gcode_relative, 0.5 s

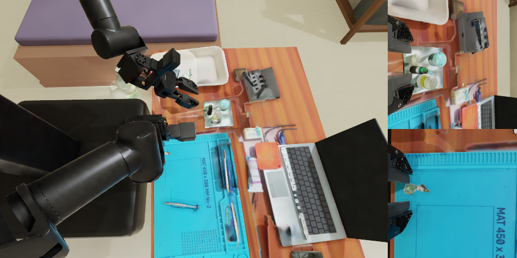R 221 -6 31, 0 -1 -100, 6 -100 1, 29. L 355 185 105, 76 0 -65, 0 -100 0, 33. Camera 335 -202 714, 1 39 -92, 100 -3 0

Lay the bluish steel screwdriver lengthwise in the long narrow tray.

T1 G91 G1 X27.3 Y-64.3 Z13.2 A0.1 B0.2 C-4.8 S30.7
T2 G91 G1 X-17.8 Y-23.5 Z-6.6 A0.0 B5.9 C0.7 S34.1
